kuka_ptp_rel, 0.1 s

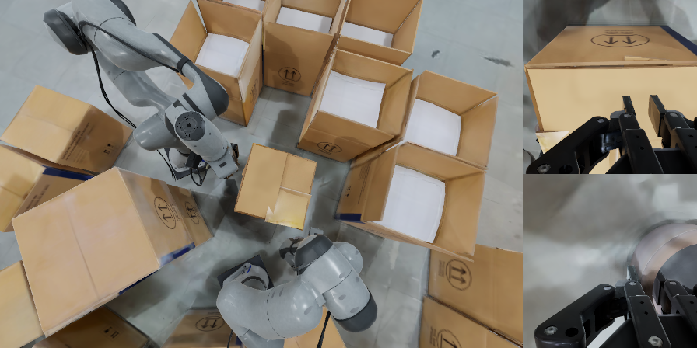R joints 18 43 -14 -153 -15 196 -72, 336 -359 43, 1 -9 -100, -100 -8 0, 14. L joints -79 -61 18 -165 22 113 -34, 164 120 471, 13 -11 -99, 66 75 0, 20. Camera 184 -78 1204, 8 17 -98, 90 -44 0

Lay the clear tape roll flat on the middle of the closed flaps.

R: PTP_REL {A1 -0.04, A2 -0.66, A3 -0.08, A4 -0.38, A5 -0.11, A6 -0.26, A7 -0.09}
R: GRIP(0.0)
L: GRIP(19.5)
